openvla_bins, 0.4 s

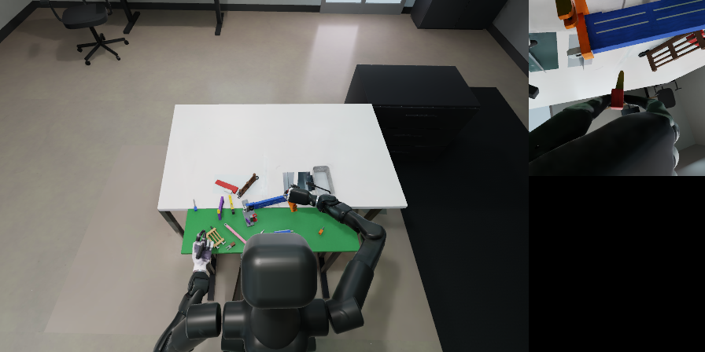R 119 74 1292, -35 -35 87, -93 8 -34, 13, tips 3 95 165, 2 130 184, -10 96 122, -27 101 119, -48 106 117. L -259 243 1141, 30 -94 -17, -36 -28 89, 22, tips -4 103 163, -3 146 171, 7 110 114, 24 113 115, 42 111 114. Camera 1249, 1 -56 -83

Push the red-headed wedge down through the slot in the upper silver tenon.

99 165 76 86 91 170 0 128 128 128 128 128 128 128 128 128 128 128 128 128 128 128 206 126 133 136 111 175 51 128 128 128 128 128 128 128 128 128 128 128 128 128 128 128
